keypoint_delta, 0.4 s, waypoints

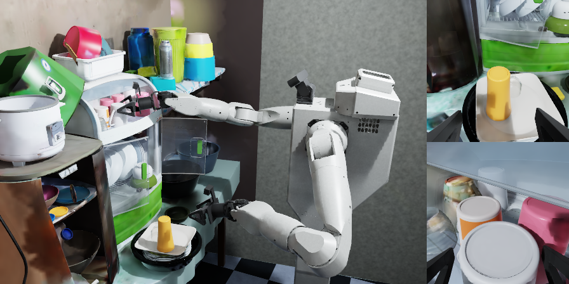R -425 470 1742, -96 12 -24, -24 -1 97, 86. L -74 817 1417, -88 26 40, 41 0 91, 70. Base. Head -7 36. Camera 1116, 0 34 94, 100 0 0

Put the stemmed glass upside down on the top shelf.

R516499500500500495498500504 L500500500503502504499502496 B500500500
